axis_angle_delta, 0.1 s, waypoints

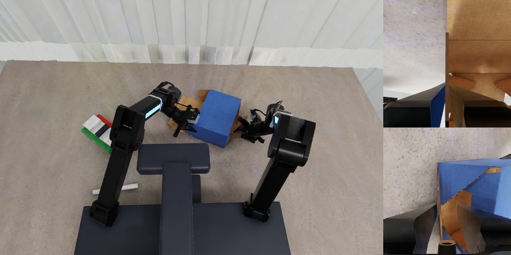R 359 -255 71, 24 59 -77, 33 69 64, 28. L 380 -65 69, -30 -69 -65, 92 -40 0, 2. Camera -97 -32 945, 49 -2 -87, -2 -100 1

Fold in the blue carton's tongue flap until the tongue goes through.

right position: 0.2 0.4 0.7; rotation: 0.85 -0.52 0.09 7.5; gripper: 4.0
left position: -0.3 -0.4 -0.3; rotation: 0.21 0.74 -0.64 0.6; gripper: 0.0
